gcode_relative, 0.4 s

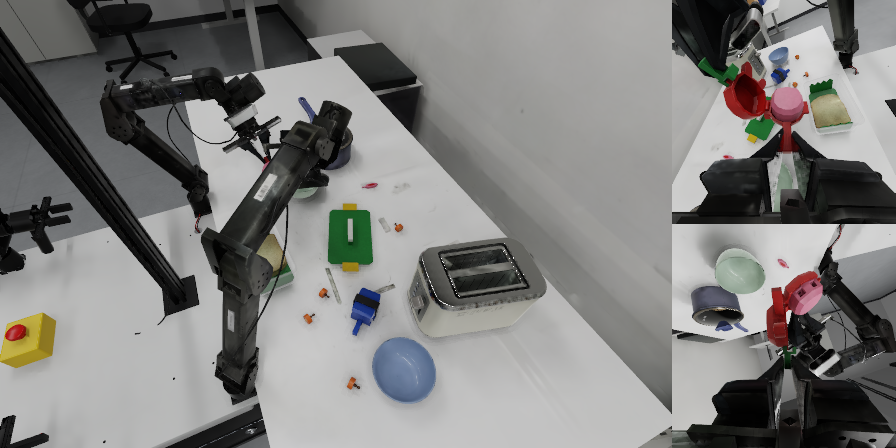R 271 84 302, -17 88 -45, -96 -5 27, 8. L 222 139 216, 22 -79 -57, -94 -3 -33, 12. Camera 123 -568 798, 24 58 -78, 92 -39 0

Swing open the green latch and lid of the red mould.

T1 G91 G1 X6.4 Y-22.2 Z10.9 A-0.2 B1.1 C-0.2 S23.7
T2 G91 G1 X-1.1 Y0.2 Z-0.9 A0.2 B0.3 C0.0 S0.0
